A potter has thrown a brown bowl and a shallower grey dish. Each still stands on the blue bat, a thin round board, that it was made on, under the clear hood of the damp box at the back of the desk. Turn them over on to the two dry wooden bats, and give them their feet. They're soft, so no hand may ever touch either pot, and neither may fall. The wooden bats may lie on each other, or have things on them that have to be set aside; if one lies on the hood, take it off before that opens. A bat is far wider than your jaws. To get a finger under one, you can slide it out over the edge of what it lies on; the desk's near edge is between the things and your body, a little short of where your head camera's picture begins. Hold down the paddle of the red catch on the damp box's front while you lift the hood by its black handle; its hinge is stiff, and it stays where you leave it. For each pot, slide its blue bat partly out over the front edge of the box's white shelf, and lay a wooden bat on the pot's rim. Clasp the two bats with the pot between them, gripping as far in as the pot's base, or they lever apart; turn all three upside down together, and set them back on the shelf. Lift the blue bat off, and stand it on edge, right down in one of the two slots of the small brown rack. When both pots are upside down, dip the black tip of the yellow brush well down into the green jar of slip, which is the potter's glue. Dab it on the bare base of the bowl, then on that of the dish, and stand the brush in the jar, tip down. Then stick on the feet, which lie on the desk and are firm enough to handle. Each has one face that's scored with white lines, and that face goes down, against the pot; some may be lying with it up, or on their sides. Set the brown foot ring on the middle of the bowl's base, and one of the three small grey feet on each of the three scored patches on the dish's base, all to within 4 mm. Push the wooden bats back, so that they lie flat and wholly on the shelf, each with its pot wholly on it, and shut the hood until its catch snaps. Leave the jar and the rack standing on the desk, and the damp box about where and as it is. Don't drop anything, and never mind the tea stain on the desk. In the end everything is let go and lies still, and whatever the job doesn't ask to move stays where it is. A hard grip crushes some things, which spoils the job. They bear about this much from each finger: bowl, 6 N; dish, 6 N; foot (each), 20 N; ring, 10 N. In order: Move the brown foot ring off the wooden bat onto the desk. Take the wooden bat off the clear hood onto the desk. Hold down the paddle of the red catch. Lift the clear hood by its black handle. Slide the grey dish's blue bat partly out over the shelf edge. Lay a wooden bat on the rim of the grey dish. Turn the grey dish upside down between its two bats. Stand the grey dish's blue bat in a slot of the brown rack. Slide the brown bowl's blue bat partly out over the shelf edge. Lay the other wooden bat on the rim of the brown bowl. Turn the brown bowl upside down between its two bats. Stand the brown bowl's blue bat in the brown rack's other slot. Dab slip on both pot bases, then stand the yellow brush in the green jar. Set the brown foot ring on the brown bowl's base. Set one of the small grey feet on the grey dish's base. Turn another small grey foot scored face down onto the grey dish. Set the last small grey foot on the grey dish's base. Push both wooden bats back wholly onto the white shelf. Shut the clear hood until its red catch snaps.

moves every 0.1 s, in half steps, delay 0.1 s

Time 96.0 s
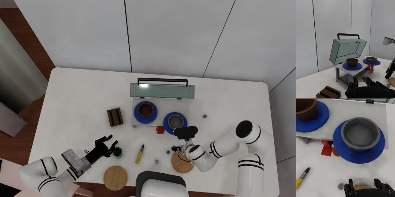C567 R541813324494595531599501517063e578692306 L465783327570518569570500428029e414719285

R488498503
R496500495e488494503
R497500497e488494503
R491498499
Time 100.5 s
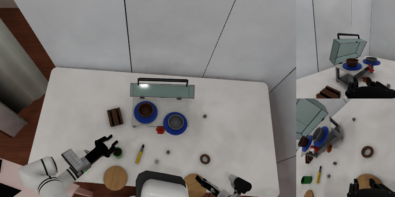C567 R559807286460574554577559475036e623703256 L465783327570518569570500428029e414719285

R535520400501524537500
R506544434497522538500
R486566462492520538500
R473554498496514526500
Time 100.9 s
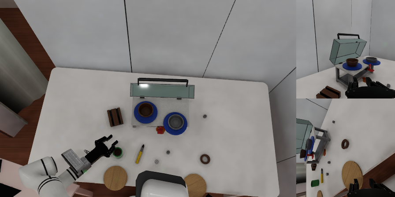C567 R569815266451563561547577458036e619714240 L465783327570518569570500428029e414719285

R468538512497506514500
R482516514501502506500
R494504507
hold
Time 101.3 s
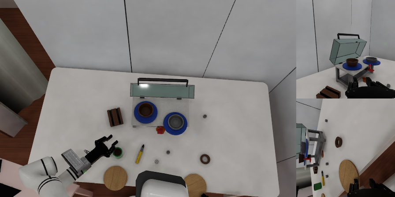C567 R565821267448559562538581455036e613724238 L465783327570518569570500428029e414719285

hold
hold
R492498512
R483498521
R482500523
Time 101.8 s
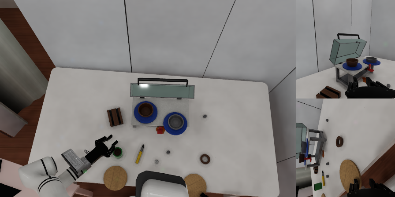C567 R563821268448559562538581455036e613724238 L465783327570518569570500428029e414719285

R485502522
R489500516
R494500511
R499488507501500502483
